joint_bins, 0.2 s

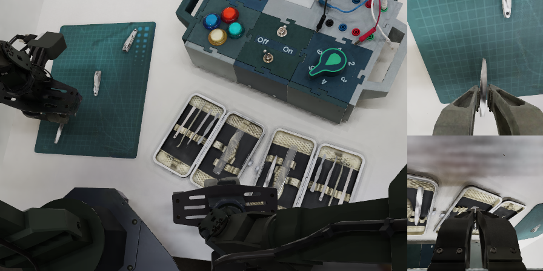R joints 87 26 32 -62 31 -42, 109 103 46, 43 24 -87, -11 97 21, 0. L joints 25 12 47 5 35 31, 229 410 53, -10 3 -99, -19 -98 -1, 6. Camera -4 -1 712, 28 19 -94, 5 -98 -18

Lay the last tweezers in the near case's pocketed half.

128 128 128 128 128 128 0 128 128 128 128 128 128 10
